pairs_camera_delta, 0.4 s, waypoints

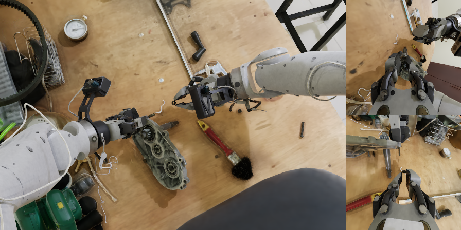R 12 -33 996, -90 25 36, -29 -96 -5, 9. L -78 13 959, 66 -23 71, 72 -5 -69, 8. Camera 1017, 0 -26 -97

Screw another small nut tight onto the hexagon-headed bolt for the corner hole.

R: position x=-6 y=+4 z=+2 grip=-9 | L: position x=-2 y=-2 z=+0 rotation rx=+0.3 ry=-0.2 rz=-0.4 grip=-8
